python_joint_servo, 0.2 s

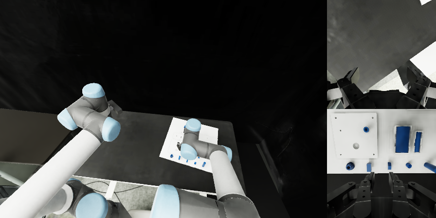R joints -194 -105 139 -124 -90 2, 335 -194 106, -1 0 -100, -27 -96 0, 27. L joints -204 -117 115 -90 -89 18, 336 247 307, 3 0 -100, -68 -74 -2, 85. Camera -127 -43 964, 70 1 -71, 3 -100 3
right.servo_j([-3.379, -1.833, 2.430, -2.160, -1.575, 0.032])
right.gripper.move(0.027)
left.servo_j([-3.569, -2.035, 2.015, -1.570, -1.558, 0.313])
left.gripper.move(0.085)

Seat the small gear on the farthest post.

right.servo_j([-3.169, -1.685, 2.382, -2.261, -1.572, 0.241])
